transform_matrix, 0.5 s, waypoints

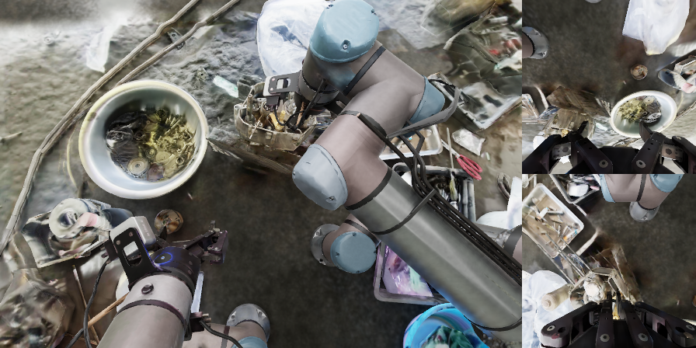R 374 -312 344, 2 -6 -100, -14 99 -6, 9. L 341 50 427, 38 -27 -89, 60 80 1, 87. Camera 277 -51 899, 10 -16 -98, -67 -74 5
right matrix: -0.989 -0.145 0.024 0.374 -0.146 0.987 -0.061 -0.312 -0.014 -0.064 -0.998 0.344; gripper: 0.009
left matrix: -0.705 0.601 0.377 0.341 0.537 0.799 -0.270 0.050 -0.463 0.012 -0.886 0.427; gripper: 0.087

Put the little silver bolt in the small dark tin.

right matrix: -0.999 -0.036 0.016 0.368 -0.037 0.998 -0.048 -0.281 -0.015 -0.049 -0.999 0.372; gripper: 0.000
left matrix: -0.705 0.601 0.377 0.352 0.537 0.799 -0.270 0.081 -0.463 0.012 -0.886 0.471
